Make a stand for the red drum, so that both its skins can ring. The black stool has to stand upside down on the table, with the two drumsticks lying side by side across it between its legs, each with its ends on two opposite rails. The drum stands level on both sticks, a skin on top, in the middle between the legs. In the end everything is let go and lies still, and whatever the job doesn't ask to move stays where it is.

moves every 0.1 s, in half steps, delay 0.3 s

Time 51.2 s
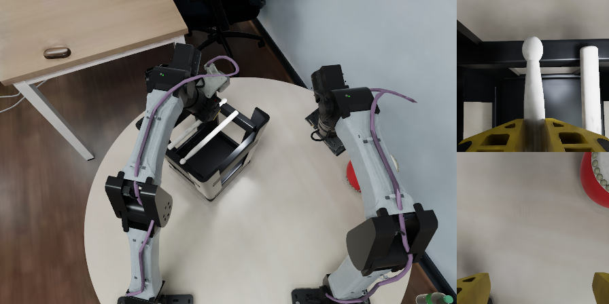C560 R564670358526591533557513419067 L483669381532587538576501434013

R626556505494504493500 L504494499502504498504
R626560505493504493500 L504488499
R613566506493504493500 L502486500504502497490
R603566506493502495500 L502488500
R583554506495500497500 L500488500504500499504
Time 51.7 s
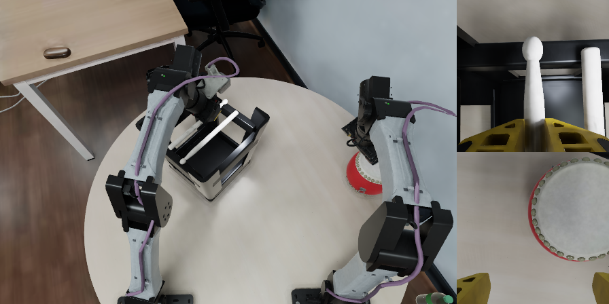C560 R590680356531592524550506414067 L483671381533587537575500433013

R571542508497500496500 L500488500
R551532508 L498490498502500500490
R536526507 L498490498
R522522506 L500490498502500500504
R513518505 L500490498
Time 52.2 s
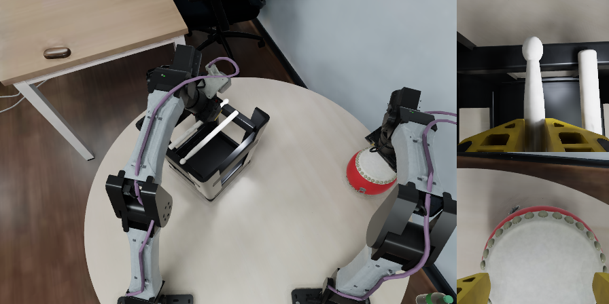C560 R608689354535592519548500412067 L484670381534586538574500433013

R509518504 L500490498502500500490
R509518502 L500492498
R509518502 L500494498500500500504
R509520502
R509516502 L500502498498500500490
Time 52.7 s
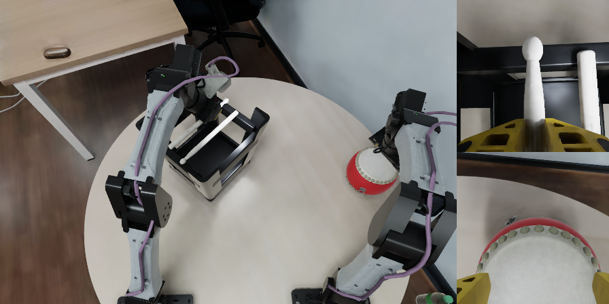C560 R610690355536591520549500413067 L484670381534586538574500433013

R506510501 L499510496
L499512496496500501504
L500512498
L500512498496500501490
L500512498
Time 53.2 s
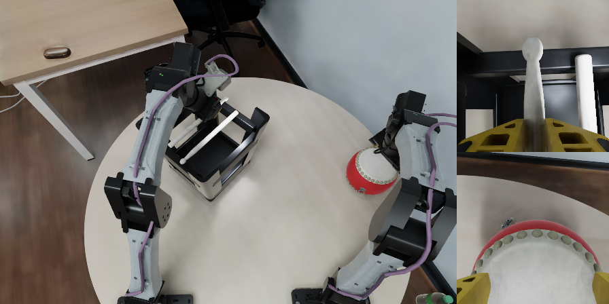C560 R611693355535592519548500413067 L484668381534585540574501433013

L500510498498500500504
L500510498
L500506500498500500490
L501496504
L501492504504500499504
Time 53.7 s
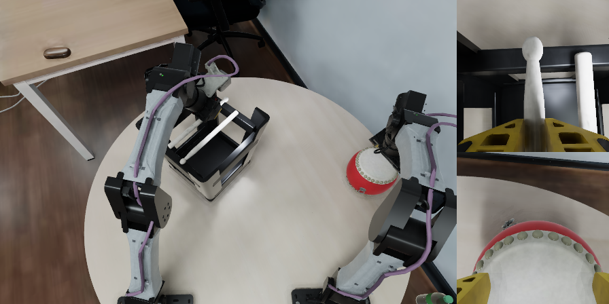C560 R611693355535592519548500412067 L484669381534586538574500433013

L501492504
L500502508504498499490
L500512510
L500522510504496499504
L499528506
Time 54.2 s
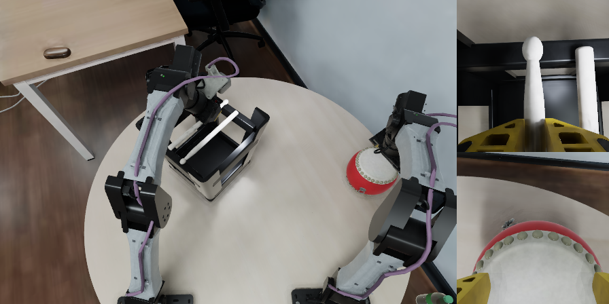C560 R611693355535592519548500412067 L483670380534586537574500433013

L499520506504496499490
L498508509506496499490
L498504509504496499504
L497502507
L499502504500498500490
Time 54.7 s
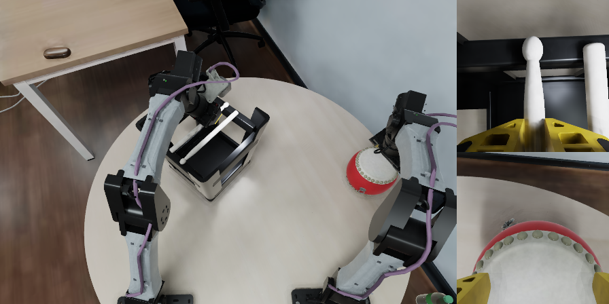C560 R611693355535592519548500412067 L484674381534586538574500433013

L498504502
L498504502500496500504
L496504503
L498504500500498500490
L498504498
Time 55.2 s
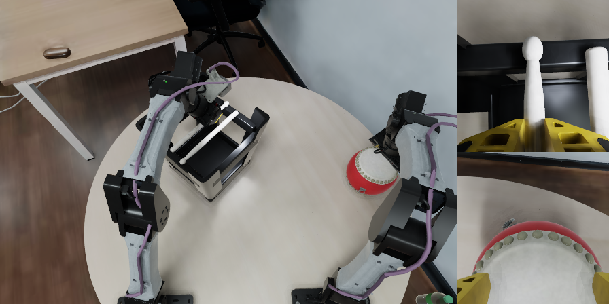C560 R611693355535592519548500412067 L484674382534585539574501433013

L496502499500498500504
hold
L498502498498498500490
hold
L498500498498500500504
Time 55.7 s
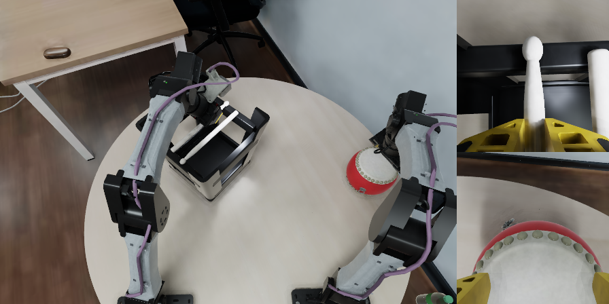C560 R611693355535592519548500412067 L484675382535585540574501433013

L497506496496500503500
L494510493497498505490
L494512493
L496516493497500505504
L496516493
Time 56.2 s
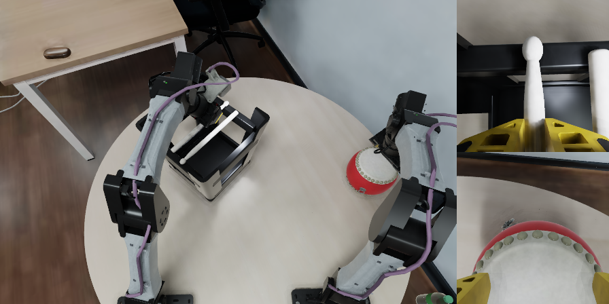C560 R611693355535592519548500412067 L484675382535585540575501434013

L496516493495500503490
L496516493495500503490
L496516493495500503504
L498516492495500503500
L498516492495500503490
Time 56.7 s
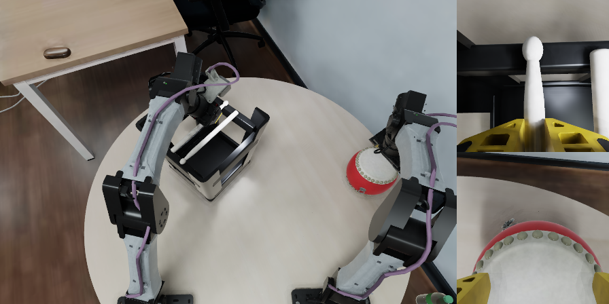C560 R611693355535592519548500412067 L484674382534585541575502434013

L498514492495500503490
L498514492495500503504
L498514492492500502500
L498514492494500501490
L498514492494500501490
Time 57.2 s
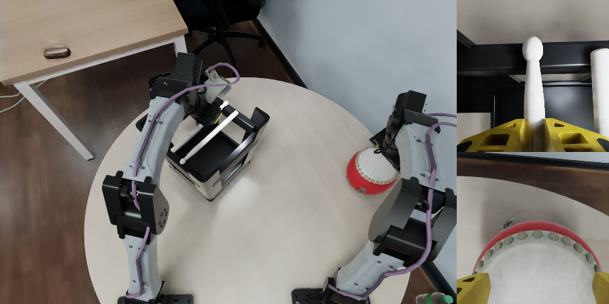C560 R611693355535592519548500412067 L483675382534585542575502434013

L498514492494500501504
L498514492492500502500
L498512492494500501490
L499512494494500501490
L499510496494500501504
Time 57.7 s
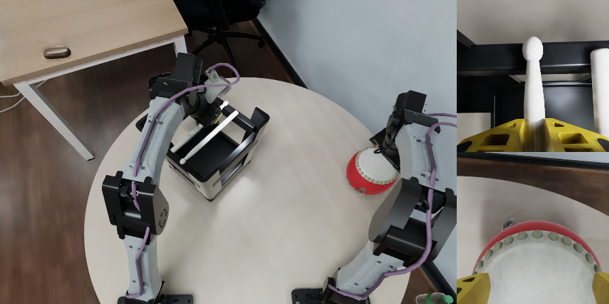C560 R611693355535592519548500412067 L483675382534584542575503434013

L499510496
L499510496496500501490
L499510496
L499510496496500501504
L499510496
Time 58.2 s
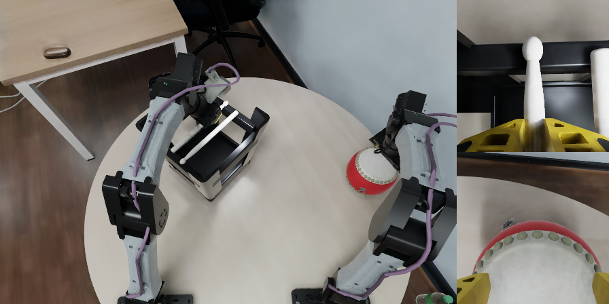C560 R611693355535592519548500412067 L483675382534585542575503434013

L499510496496500501490
L499510496
L499510496496500501504
L499510496
L500496498496500501490
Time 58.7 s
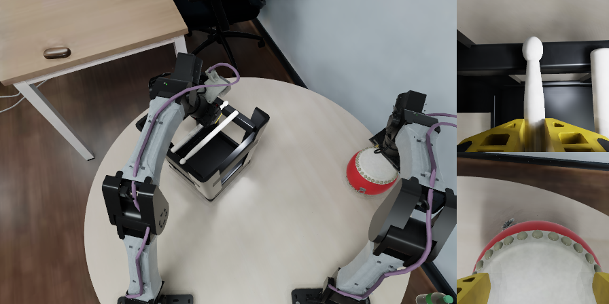C560 R611693355535592519548500412067 L483675382533585542575503434013

L500484498498500498490
L495484497500500498504
L493486495
L494488499504500497490
L494488499
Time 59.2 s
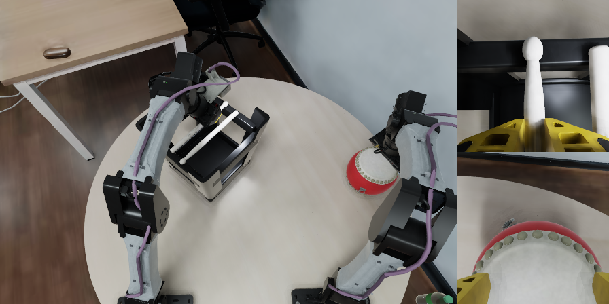C560 R611693355535592519548500412067 L483674381533586540575502434013

L494486499
L494486499
L494486499504500499504
L494486499504500499490
L496486501
L498486500
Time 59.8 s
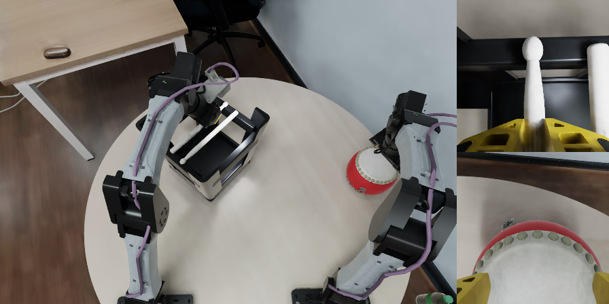C560 R611693355535592519548500412067 L483674381534586539575500434013

L498488502
L499488504
L499488506506500501490
L500488508506500501504
L502488508506500501490
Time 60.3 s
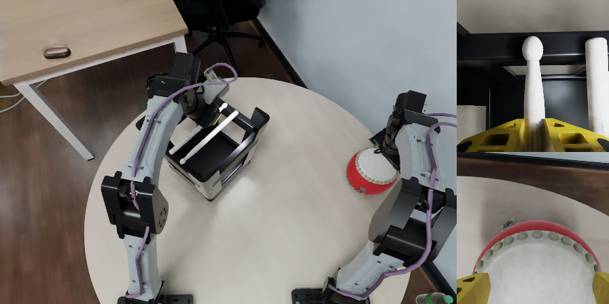C560 R611693355535592519548500412067 L483674380534586538575499434013

R519504512 L502490508506500501500
R538508525 L502492508506500501490
R545522532 L501496506504500499504
R539538533 L501498506
R523550524 L502498508504500499490
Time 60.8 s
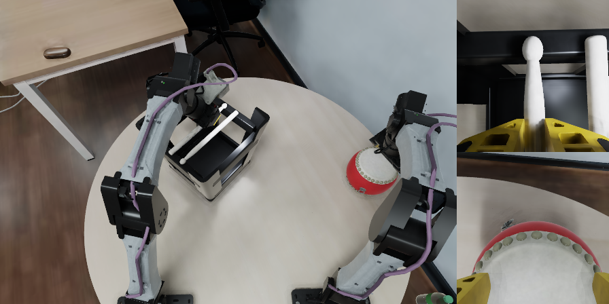C560 R613692355535592519548500412067 L482674380534586538575500434013

R515552525504494499500 L502498508
R504546520504496497500 L502498508504500499517
R494546511 L502498508504500499517
R480536504 L504476507506502499514
R468528494 L511444512509502496500
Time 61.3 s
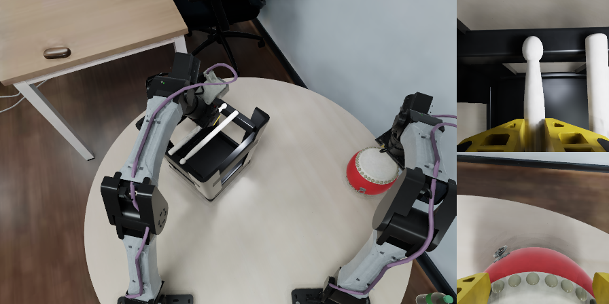C560 R618699358535592518547499412067 L482674380533586538575500434014

R442522475 L525418503513508495500
R418518459495496503500 L538412494515512495500
R397520447493496506500 L564432464512524500515
R392522442491498506500 L586446442513532502515
R394524440491498506500 L611444422519540502520
